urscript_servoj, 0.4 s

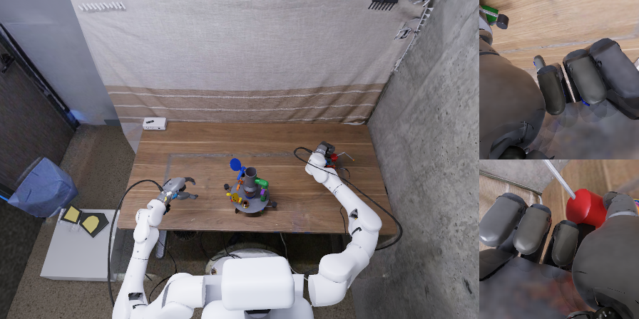R joints 3 -53 -70 -84 -81 5 56, 687 -453 149, 0 -87 -50, -100 0 0, 39, tips -52 -141 233, -51 -188 234, -22 -142 136, 2 -144 130, 17 -149 127. L joints 79 46 -23 -127 17 6 -35, 479 273 209, 7 -45 -89, 96 26 -5, 57, tips -79 136 216, -78 204 217, -40 150 120, -16 154 117, 1 158 112. Camera -108 40 1402, 54 1 -84, -1 -100 -2
servoj([0.0457, -0.9262, -1.2136, -1.4701, -1.4083, 0.0917, 0.9810]) # right
rq_move(151) # right
set_thumb([-0.052, -0.141, 0.233]) # right
set_index([-0.051, -0.188, 0.234]) # right
set_middle([-0.022, -0.142, 0.136]) # right
set_ring([0.002, -0.144, 0.130]) # right
set_little([0.017, -0.149, 0.127]) # right
servoj([1.3736, 0.8005, -0.4096, -2.2159, 0.2912, 0.1108, -0.6045]) # left
rq_move(101) # left
set_thumb([-0.079, 0.136, 0.216]) # left
set_index([-0.078, 0.204, 0.217]) # left
set_middle([-0.040, 0.150, 0.120]) # left
set_ring([-0.016, 0.154, 0.117]) # left
set_little([0.001, 0.158, 0.112]) # left

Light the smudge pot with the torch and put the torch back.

servoj([-0.0087, -1.0418, -1.1911, -1.7082, -1.3560, 0.0690, 1.0426]) # right
rq_move(255) # right
rq_move(95) # left
set_thumb([-0.079, 0.137, 0.216]) # left
set_index([-0.078, 0.203, 0.217]) # left
